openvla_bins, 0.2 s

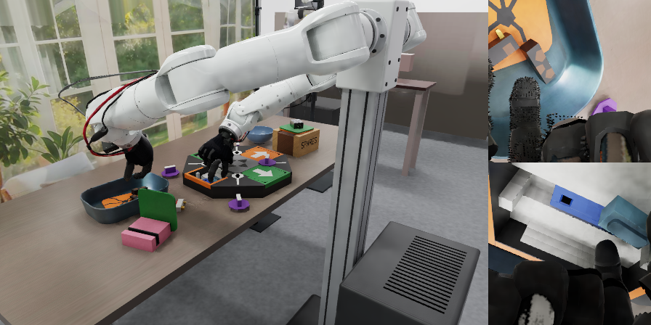R -93 49 1228, 15 97 20, 79 -23 56, 30, tips -11 -134 195, 2 -160 189, 0 -131 118, 8 -123 102, 20 -127 101. L -328 41 1071, -40 88 24, 30 -11 95, 25, tips -29 144 189, -13 166 183, -19 132 96, -3 134 89, 8 132 78. Camera 550, 0 -92 -38

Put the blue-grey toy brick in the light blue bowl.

128 132 130 128 128 128 85 128 128 128 128 128 128 128 128 128 128 128 128 128 128 128 128 128 128 128 128 128 75 128 128 128 128 128 128 128 128 128 128 128 128 128 128 128
